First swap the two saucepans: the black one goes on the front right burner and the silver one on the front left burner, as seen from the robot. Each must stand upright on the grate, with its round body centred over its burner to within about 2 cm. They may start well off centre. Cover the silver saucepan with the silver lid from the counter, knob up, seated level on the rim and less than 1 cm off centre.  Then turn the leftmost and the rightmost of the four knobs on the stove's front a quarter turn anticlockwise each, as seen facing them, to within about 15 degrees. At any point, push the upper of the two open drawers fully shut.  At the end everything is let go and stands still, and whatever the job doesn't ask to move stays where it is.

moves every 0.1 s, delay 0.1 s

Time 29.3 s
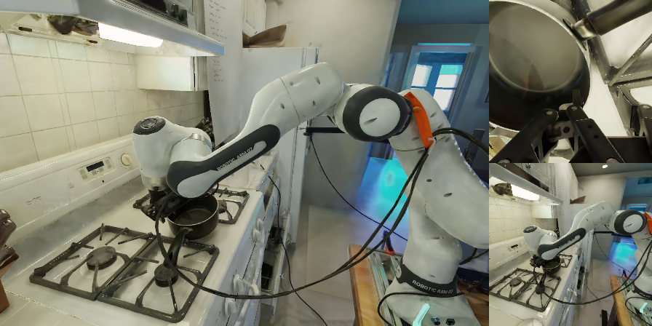C519 R442605418494591541438528427036e562512385

R502499501
hold
hold
hold
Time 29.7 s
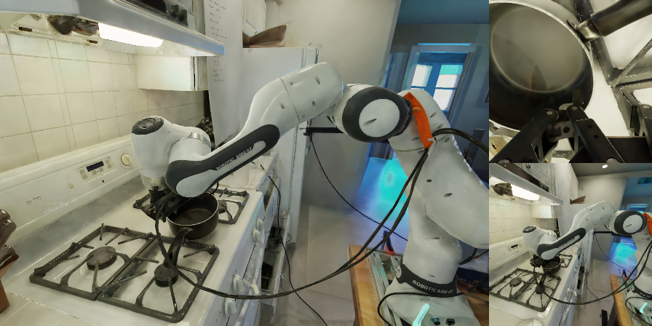C519 R443604419495591541438530428036e561512385

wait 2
R500507504
R500514507
R500524512501500501500
R498529514
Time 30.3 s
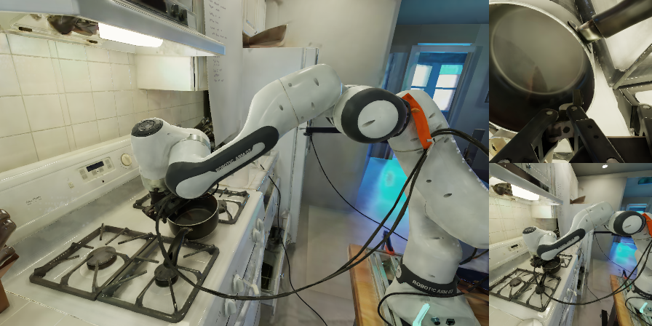C519 R444607420497591542438531428036e561513385

R497526512
R496524510
R496519509499499503500
R496516508499499503500
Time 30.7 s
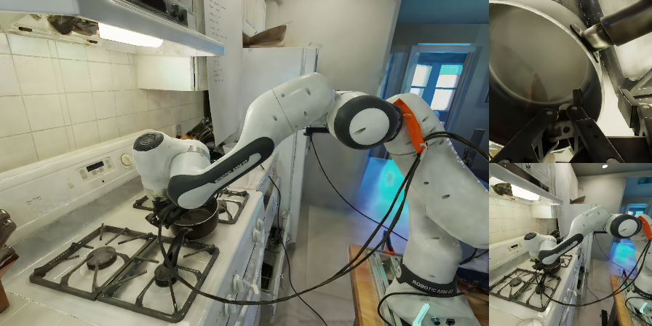C519 R444615423498590543437533429036e558516386

R496513507499499503500
R495512506499499503500
R495511506499499503500
R495508504498499503500
